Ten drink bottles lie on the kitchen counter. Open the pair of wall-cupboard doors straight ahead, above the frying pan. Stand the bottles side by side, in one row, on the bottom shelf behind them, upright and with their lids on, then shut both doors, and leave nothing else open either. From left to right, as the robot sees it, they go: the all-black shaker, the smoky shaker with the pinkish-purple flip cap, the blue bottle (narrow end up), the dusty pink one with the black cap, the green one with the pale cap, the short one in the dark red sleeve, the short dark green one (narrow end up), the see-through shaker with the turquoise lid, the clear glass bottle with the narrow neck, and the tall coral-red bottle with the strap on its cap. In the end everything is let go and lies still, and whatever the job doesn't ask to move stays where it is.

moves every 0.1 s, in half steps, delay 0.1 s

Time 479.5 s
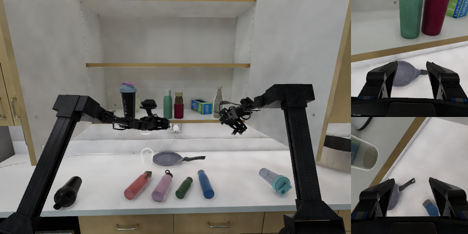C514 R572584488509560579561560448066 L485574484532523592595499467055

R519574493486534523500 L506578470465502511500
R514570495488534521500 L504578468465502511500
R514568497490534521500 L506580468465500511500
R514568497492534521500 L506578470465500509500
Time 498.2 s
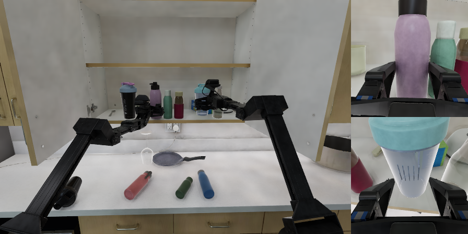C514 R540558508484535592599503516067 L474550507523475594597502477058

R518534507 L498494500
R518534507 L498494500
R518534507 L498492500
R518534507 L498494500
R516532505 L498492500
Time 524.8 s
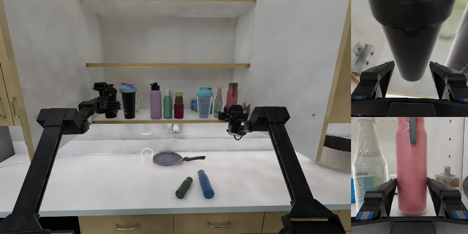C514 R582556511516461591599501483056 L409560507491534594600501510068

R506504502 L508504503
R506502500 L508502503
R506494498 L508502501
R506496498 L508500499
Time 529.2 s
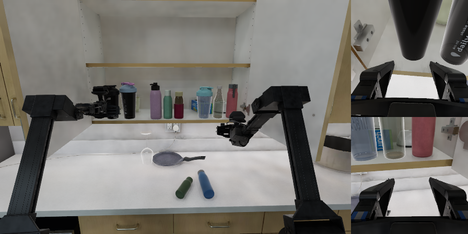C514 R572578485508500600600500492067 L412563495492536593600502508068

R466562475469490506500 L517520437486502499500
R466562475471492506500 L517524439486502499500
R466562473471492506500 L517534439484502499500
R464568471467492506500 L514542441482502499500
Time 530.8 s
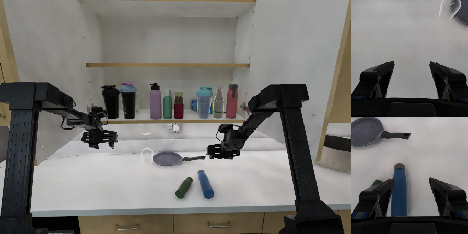C514 R554616466491564576600508505067 L416598461497574567600502503068

R470572466470494502500 L493540453482500499500
R470566468472494500500 L493538455484500497500
R472564470472496500500 L493540455484500499500
R476560470476496500500 L493536459484500499500
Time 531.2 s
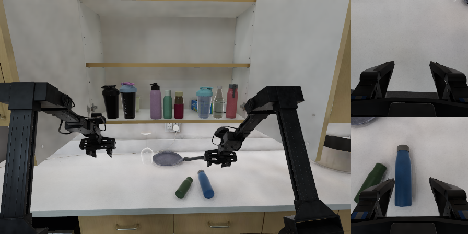C514 R550626460489578562599510506067 L415607453498581558600502502068

R476552472478496500500 L493532463486500499500
R480548476482498501500 L495532466486500499500
R482544479482498501500 L494530469488500497500
R483540483486498499500 L496528472490500497500
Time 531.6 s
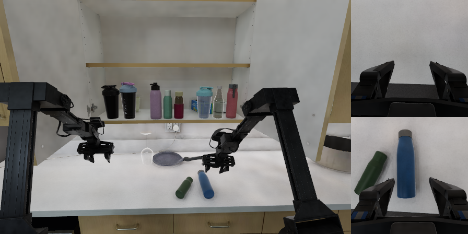C514 R548631457488583555599510506067 L414610449498584554600502501068

R485538483486498499500 L496528474490498497500
R485534485488498499500 L496530474490498499500
R485534483490498499500 L496528474490500499500
R487534483490498501500 L498528474490500499500
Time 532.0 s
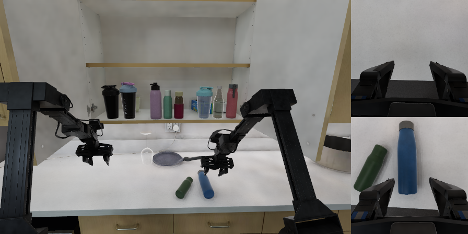C514 R546634455488586550599510506067 L413612447499586551600501501068

R487532485490498501500 L496528478490498499500
R491528487492500499500 L499524480492500499500
R491522491494500500500 L499522482494500500500
R490522493 L499520486494498498500
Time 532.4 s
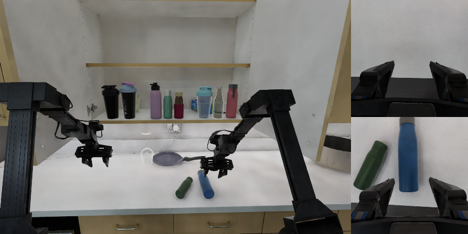C514 R545635453488587548599511505067 L413614445499587550600501500068

R492520493 L499518488
R492520493 L497518486
R494516496 L499516488
R496510498 L501514488
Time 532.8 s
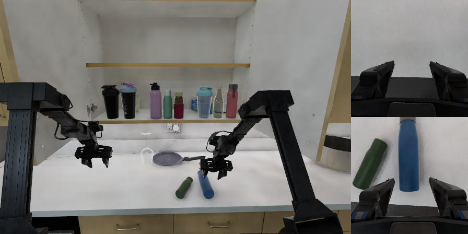C514 R545637453488588546599511506067 L413615445499587549600501501068

R498504498 L498510494
L500506496
L500504498
hold
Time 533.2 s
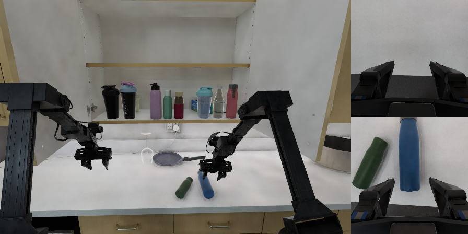C514 R544638453488588546599511506067 L413616444499588548600500501068

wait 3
R493516512
R488530521
R484542531
R486546533
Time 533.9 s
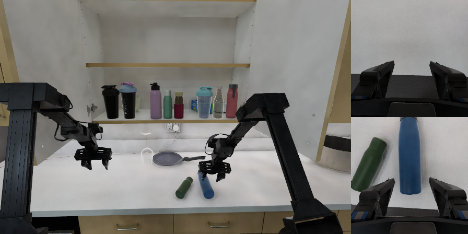C514 R543642454488588545599511505067 L413616444499588547600500501068

R490532525
R494526522
R494524522
R497524520
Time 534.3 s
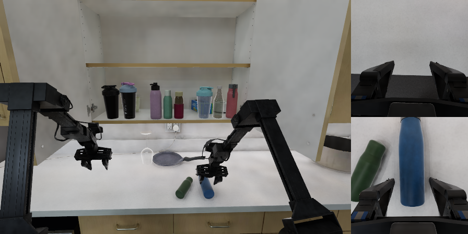C514 R542649459488588545599511505067 L413616444499588547600500501068

R497520518
R497514518
R497514514
R497510514
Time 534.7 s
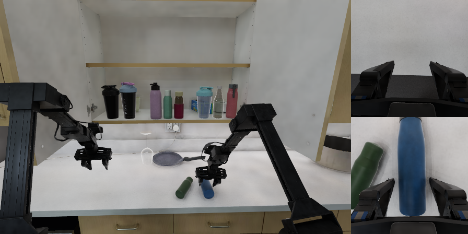C514 R541653461488588545599511505067 L413616444499588547600500501068

R497508512
R497508512
R497506514
R499504510
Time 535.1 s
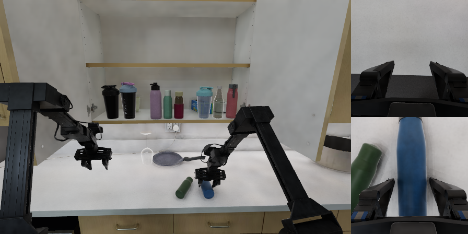C514 R541655462488588545599511505067 L413616444499588547600500501068

R498500506
R498496506
R498494504
R500496504
R500496504
R500494506
R500496502
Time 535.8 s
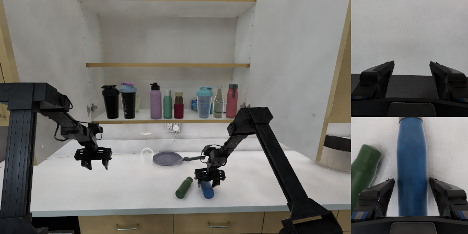C514 R541656463488588545599511505067 L413616444499588547600500501068

hold
hold
R500498500500500500467
R500498500500500500467
R500498500500500500479
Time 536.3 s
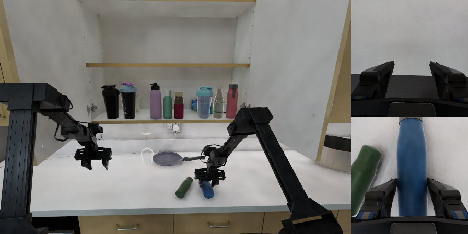C514 R541656463488588546599511505052 L413616444499588547600500501068

R500496502500500500483
R500498500500500500483
R500498500500500500483
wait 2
R500482502
R500468502
R494446502
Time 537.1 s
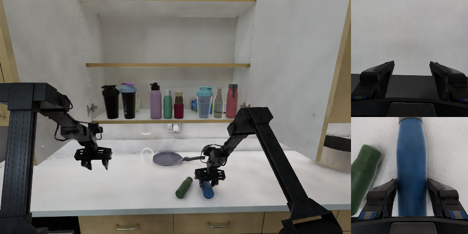C514 R541655462488589545599511505052 L413616444499588547600500501068

R485426507
R460420505502498502490
R436424501502496504490
R420436502502496504490
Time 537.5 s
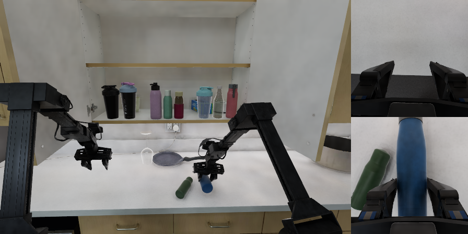C514 R536646462488589543599511505052 L413616444499588547600500501068

R413442508504496504490
R419450508
R419460508504496502490
R417466506502496502490
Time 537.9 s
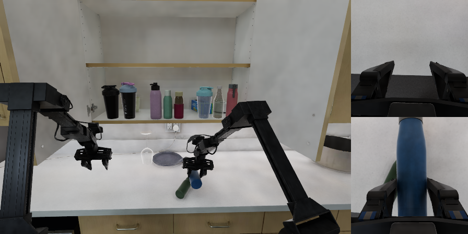C514 R521640462486589543599513506052 L413616444499588547600500501068

R415474504
R414490500502498502490
R416506494500496502490
R419514490
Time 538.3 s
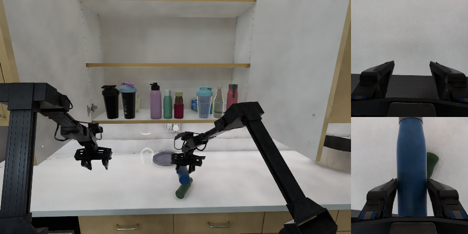C514 R506636461483588544599515507052 L413616444499588547600500501068

R417518490
R419522490
R419522490500498500490
R419522488
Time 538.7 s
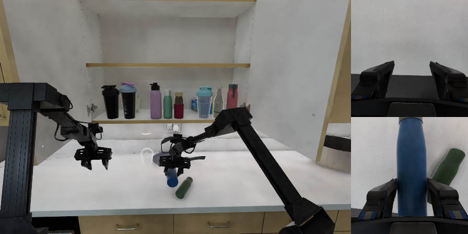C514 R494638460483589543599516507052 L413616444499588547600500501068

R421524488500498502490
R429524489
R429524485502496502490
R435524485
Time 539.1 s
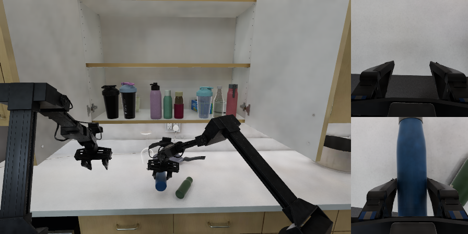C514 R480642457481588543598517507052 L413616444499588547600500501068

R447518490
R455516491
R462514493504498500490
R470514496
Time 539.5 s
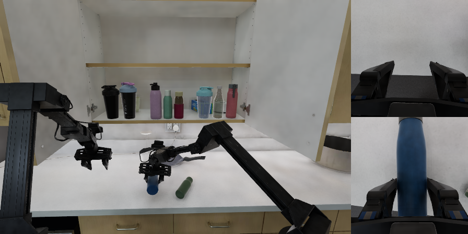C514 R471645454481588543598518508051 L413616444499588547600500501068

R472512496
R482508499
R484506497
R486506499
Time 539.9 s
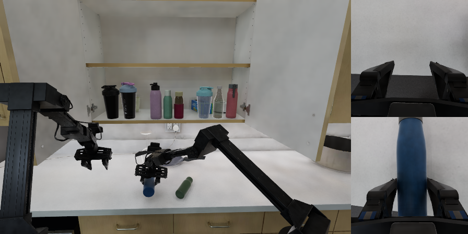C514 R467646454480588544598518508051 L413616444499588547600500501068

R484506499
R480506497
R480506495502500502490
R484506497
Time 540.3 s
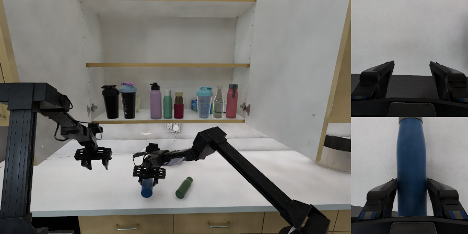C514 R465647453480588544598518508051 L413616444499588547600500501068

R490502499
R496502502
R498500504
R498500504
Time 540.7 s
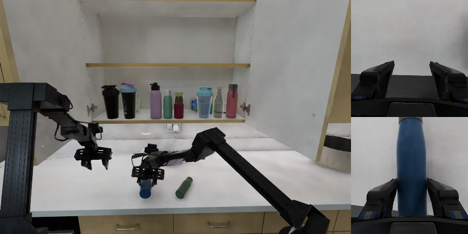C514 R464647452480587545598519508051 L413616444499588547600500501068

hold
hold
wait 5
R500514500
R500524498
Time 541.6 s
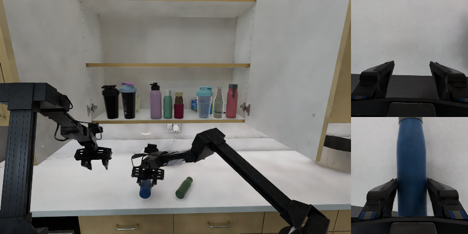C514 R463647453480587545598519508051 L413616444499588547600500501068

R500528498
R500522500
R500520500
R500518500
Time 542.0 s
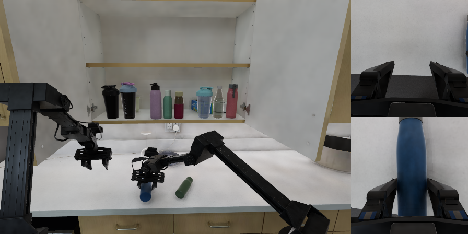C514 R463652453480587545598518509051 L413616444499588547600500501068

R500516500
R500516498
R500514500
R500510500
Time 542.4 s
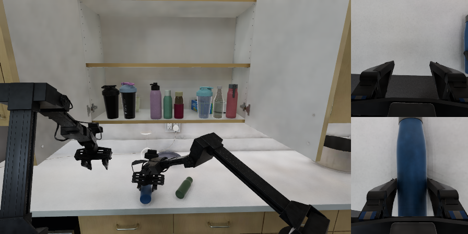C514 R464654453480587545598518509051 L413616444499588547600500501068

R500506500
hold
hold
hold
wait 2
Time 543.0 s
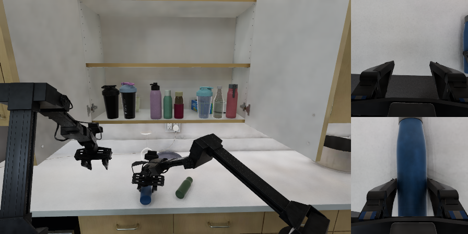C514 R463656453480587545598519509051 L413616444499588547600500501068

R500500500500500500517
R500500500500500500517
R500502498500500498513
hold
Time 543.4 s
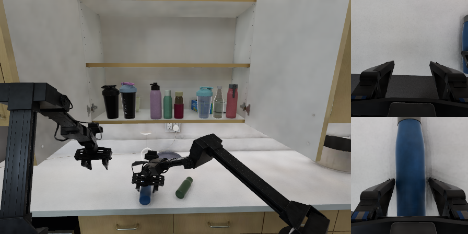C514 R463655453480587545598519509066 L413616444499588547600500501068

hold
R498502496
R498502496
hold
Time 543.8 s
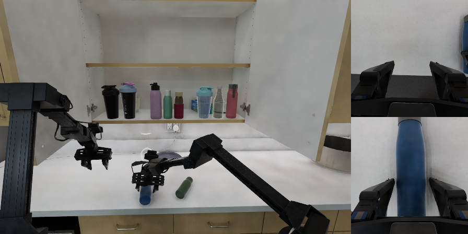C514 R463655453480587545598518509067 L413616444499588547600500501068

hold
R504486500
R506468502
R512444503
R514412505
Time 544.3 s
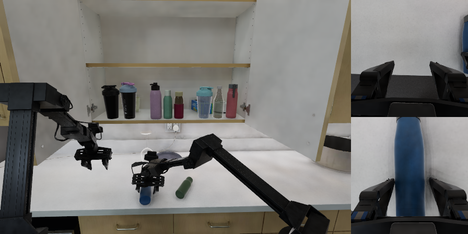C514 R464655451481588544598517508067 L413616444499588547600500501068

R529396512500506502500 L518506503496500500500
R549404514496512500500 L535512509492502497500
R553424514496512500500 L542514507492502497500
R573444517492518497500 L555516510490502497500
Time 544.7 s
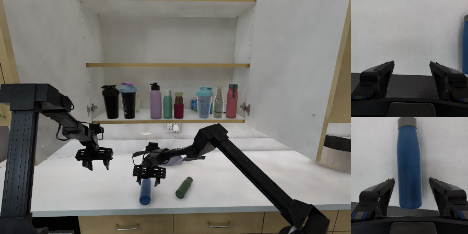C514 R468643451483589543599516505067 L416618445500590545600499502068

R585458514488524495500 L561518513490502497500
R591464513486528495500 L563520513488502497500
R593470513488528495500 L573522513486502497500
R591476511488528495500 L579524514486500497500
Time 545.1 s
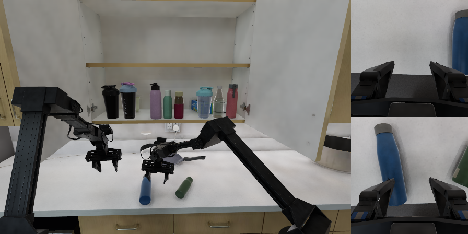C514 R480640452491592537599513492067 L424621446501592539600497503068

R588476508488528495500 L585524514486500499500
R584480506488526495500 L585524512486502499500
R580480506488524495500 L585524510486502501500
R574482505490522495500 L582522508488500501500
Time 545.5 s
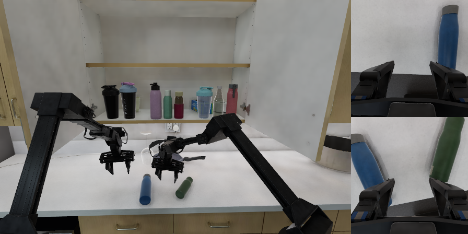C514 R494640452501595530597507475067 L440626449502596529600496505068

R572482503490522497500 L582520508488500503500
R568482503492520497500 L580518508490500503500
R558482504494518498500 L566514507492498501500
R548482504496514498500 L556510504494500502500
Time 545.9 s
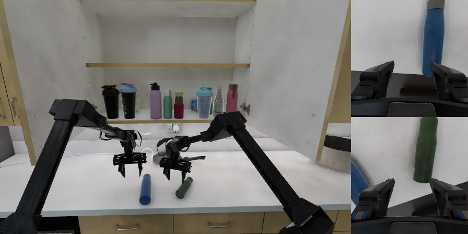C514 R503640452506597524594503465067 L451630450501597523600497506068

R540480505498512498500 L544508501494500502500
R536480505498510500500 L540506501
R534482505498510500500 L538504503498500502500
R528480506500508500500 L526500502
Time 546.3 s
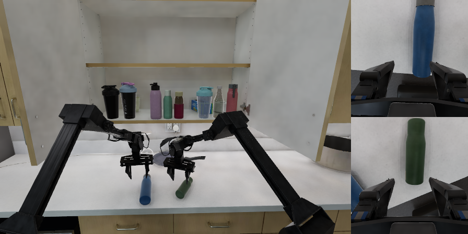C514 R508640451509597521592500460067 L458633450500598519600498508068

R522480506 L524498500
R518480505 L520498501498500502500
R514480505 L522498502
R514480507 L526500500
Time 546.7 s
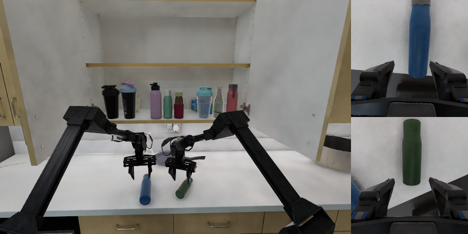C514 R509641451510597520591499459067 L461634451499598518600499508068

R513478509 L526500500
R512484507 L522498500
R510492503 L516494501
L512494499
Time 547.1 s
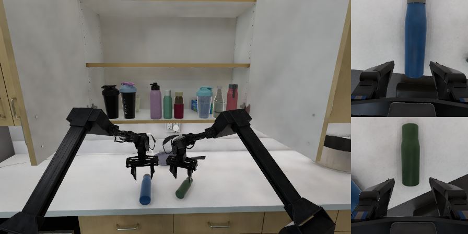C514 R511638452510597521591500458067 L463634451499598518600499508068

L508494499
L508492501
L508492501
L508494501
L506494500
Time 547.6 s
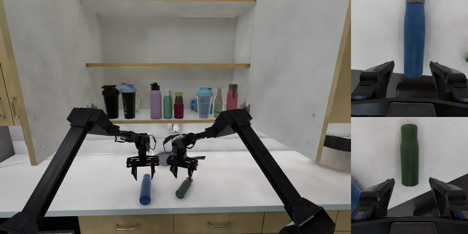C514 R511638452510597521591500458067 L464634450499598518600500508068

L502494500
L502496502
L500496502
L500496502
L500496502
L500496502
L500496502
L500496502
L500496502
L500496502
R499516510500500500493 L502514500
R501534518498502500493 L502532500
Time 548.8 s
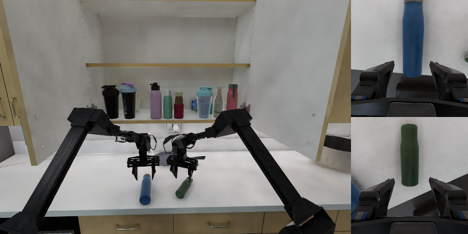C514 R511638452510597521591500458066 L464634450499598518600500507068

R502554524 L502552498
R510574521 L500570494494500502500
R509560513 L499562492494498502500
R509554511 L498556494
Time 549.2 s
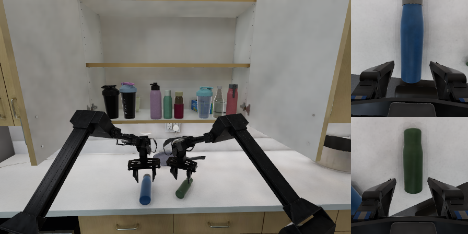C514 R511644456509597521590501456061 L465640452499598519600499508068

R507552509 L498552498
R510552507 L498550496
R508548505 L496546496
R508544505 L496544494
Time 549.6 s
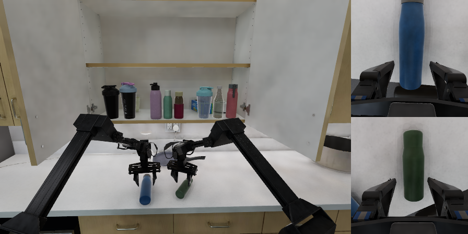C514 R511648457509597522590501457061 L465644452499598519600499508068

R508540505 L496540496
R508538503 L494536494
R506536502 L494536494
R506536502 L494536494
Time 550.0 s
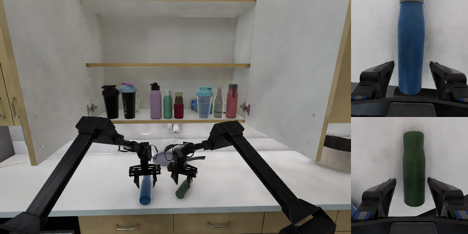C514 R511652458509597522590501457061 L465648453500598519600499508068

R508536503 L492536493
R506532498 L492530493
R508526499 L494526494
R508522499 L493524491
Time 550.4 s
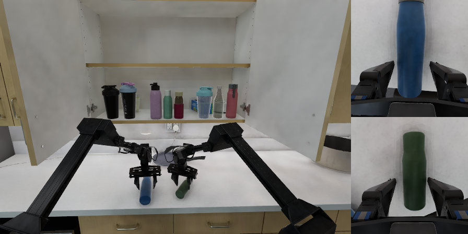C514 R511653459509597522590501457061 L465649453500598519600499508068

R506522498 L493522491
R506522498 L493522491
R506524496 L493522491
R506516496 L494516494
